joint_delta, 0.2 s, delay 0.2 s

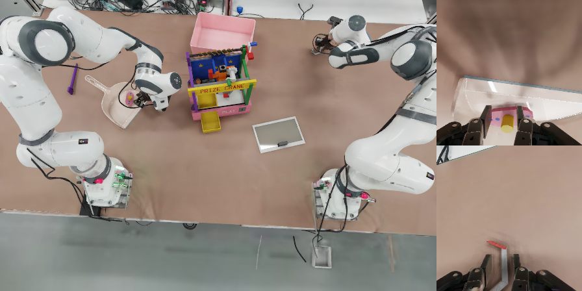R joints -24 52 23 -93 -52 164 50, 772 -532 22, 43 0 -90, -22 -97 -11, 29. L joints 8 29 -41 -138 69 111 14, 387 455 29, 13 71 -69, -98 19 1, 32. Camera -207 10 1090, 32 1 -95, 5 -100 1

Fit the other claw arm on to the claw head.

R505505496509496492502499 L485506512509501496487501
